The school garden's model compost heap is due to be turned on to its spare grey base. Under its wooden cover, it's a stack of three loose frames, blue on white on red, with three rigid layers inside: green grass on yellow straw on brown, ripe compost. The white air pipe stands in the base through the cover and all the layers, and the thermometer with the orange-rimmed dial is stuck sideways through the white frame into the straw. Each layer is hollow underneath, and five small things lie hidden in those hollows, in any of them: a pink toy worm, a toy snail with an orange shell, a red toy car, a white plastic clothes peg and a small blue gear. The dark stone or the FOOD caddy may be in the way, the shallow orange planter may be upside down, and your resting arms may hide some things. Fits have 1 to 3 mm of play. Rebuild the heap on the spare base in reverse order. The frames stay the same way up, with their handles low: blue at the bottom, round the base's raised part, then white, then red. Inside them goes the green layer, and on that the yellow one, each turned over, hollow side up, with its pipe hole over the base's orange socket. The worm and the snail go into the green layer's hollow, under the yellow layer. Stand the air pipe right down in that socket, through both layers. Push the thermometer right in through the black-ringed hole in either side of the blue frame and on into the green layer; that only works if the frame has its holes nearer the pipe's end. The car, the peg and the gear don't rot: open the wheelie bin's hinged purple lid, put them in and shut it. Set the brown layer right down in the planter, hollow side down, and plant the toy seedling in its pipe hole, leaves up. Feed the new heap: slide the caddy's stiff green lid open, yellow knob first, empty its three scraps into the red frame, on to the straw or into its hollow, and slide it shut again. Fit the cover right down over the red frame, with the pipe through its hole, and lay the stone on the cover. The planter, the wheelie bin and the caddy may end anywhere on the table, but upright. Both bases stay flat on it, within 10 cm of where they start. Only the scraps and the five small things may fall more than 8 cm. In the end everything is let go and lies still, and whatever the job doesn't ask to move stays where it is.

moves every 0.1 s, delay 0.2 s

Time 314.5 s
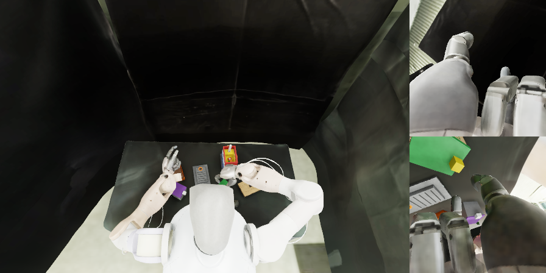C556 R526814369480596481572501431031e612732324 L455784413556448565483569570068e406781291

L465520492487490476500e502504481
L466523490487490476500e502503481
L467525487488490475500e502503481
L469526484488490476500e502502480
L471527482488490476500e502501479
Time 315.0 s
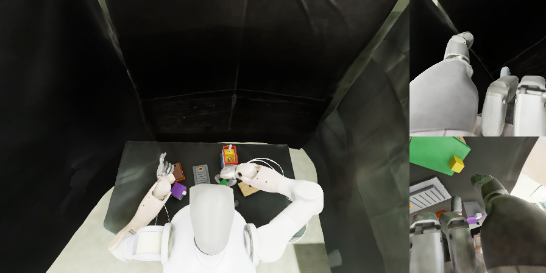C556 R526814369480596481572501431031e612732324 L435796409517450585509587549068e407783281

L474527480489491475500e502500479
L477527478489491475500e502499479
L480526476489491476500e502499479
L483524476490492477500e502498479
L485523475491492476500e502497479
